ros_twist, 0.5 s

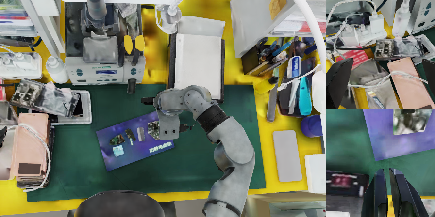R 308 -96 28, 11 3 -99, -11 99 2, 5. L 226 288 184, 78 -27 -56, -33 -94 -1, 82. Camera 145 18 846, 19 -15 -97, 1 -99 15

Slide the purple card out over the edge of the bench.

right_twist: {linear: {x: 0.001, y: 0.017, z: -0.020}, angular: {x: -0.02, y: -0.01, z: 0.23}}
right_gripper: {position: 0.005}
left_twist: {linear: {x: 0.000, y: 0.000, z: 0.000}, angular: {x: 0.00, y: 0.00, z: 0.00}}
left_gripper: {position: 0.082}
